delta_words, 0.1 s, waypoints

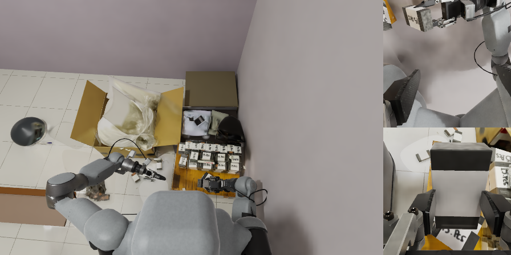R 67 1261 219, -61 77 20, 6 -20 98, 45. L -165 1154 223, 92 17 -35, 9 -97 -22, 78. Camera 1469, -1 90 43, 100 1 0

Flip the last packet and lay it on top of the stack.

R left 7 up 2 tipaway 0 close 15 L up 1 tipaway 0 open 1
